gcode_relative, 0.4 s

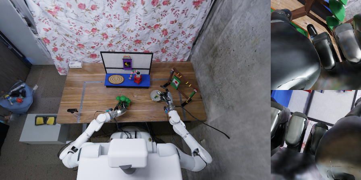R 534 -256 252, 55 80 25, -81 43 39, 81, tips -8 -126 242, -9 -223 241, 9 -149 145, 31 -152 139, 49 -153 126. L 482 81 90, 97 -2 -26, -2 -100 -1, 35, tips -34 150 227, -34 196 225, -17 159 128, 3 162 122, 21 171 111. Camera -80 -21 1379, 48 -2 -88, -2 -100 1

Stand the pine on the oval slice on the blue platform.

T1 G91 G1 X0.0 Y0.0 Z0.0 A0.0 B0.0 C0.0 S82.9
T2 G91 G1 X18.4 Y-0.7 Z-5.1 A-0.2 B0.1 C0.0 S34.5
